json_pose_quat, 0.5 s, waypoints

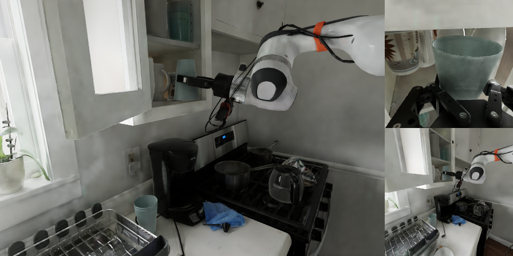R 644 168 596, 87 46 20, -47 88 -1, 73. Camera 90 624 584, 73 -65 -22, -67 -74 -2
{"arm": {"position": [0.644, 0.168, 0.596], "rotation": [0.752, -0.154, 0.614, 0.184], "gripper": 0.073}}

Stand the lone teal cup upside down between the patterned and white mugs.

{"arm": {"position": [0.722, 0.192, 0.585], "rotation": [0.750, -0.145, 0.621, 0.176], "gripper": 0.033}}
